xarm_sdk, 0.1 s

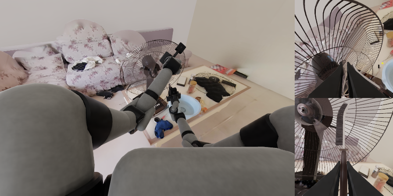R 660 -112 315, 97 14 21, 8 -96 26, 13. L 705 -79 518, 93 -17 -32, -32 -78 -53, 8. Base. Camera 63 62 805, 71 1 -70, 0 -100 -1
right.set_servo_cartesian([660.2, -112.4, 314.8, 50.8, -70.6, 135.5])
right.set_gripper_position(121)
left.set_servo_cartesian([704.7, -79.4, 518.4, -121.0, -51.7, -74.9])
left.set_gripper_position(75)
base.move(0.0, 0.0, 0.0)

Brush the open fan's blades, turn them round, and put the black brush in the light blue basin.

right.set_servo_cartesian([664.1, -125.3, 320.4, 50.2, -70.7, 136.0])
right.set_gripper_position(0)
left.set_servo_cartesian([704.7, -79.3, 518.5, -120.9, -51.7, -74.9])
left.set_gripper_position(0)
